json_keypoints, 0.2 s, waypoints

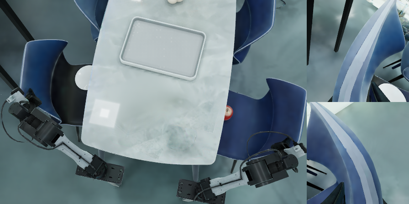R 306 -585 31, 84 -42 -34, -53 -78 -33, 24. L 285 656 35, 81 45 -37, 57 -74 36, 25. Camera -116 -38 1499, 31 7 -95, 21 -98 0
{"right": {"points": [205.2, -534.5, 71.7, 317.6, -568.1, 37.8, 294.2, -602.6, 23.2]}, "left": {"points": [187.1, 602.7, 79.3, 297.7, 639.7, 43.0, 272.0, 673.1, 26.9]}}

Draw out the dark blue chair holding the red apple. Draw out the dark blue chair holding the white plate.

{"right": {"points": [203.7, -541.7, 72.4, 311.3, -581.4, 35.6, 301.4, -597.7, 29.6]}, "left": {"points": [193.3, 641.0, 89.7, 298.0, 682.8, 47.1, 287.1, 698.1, 40.2]}}
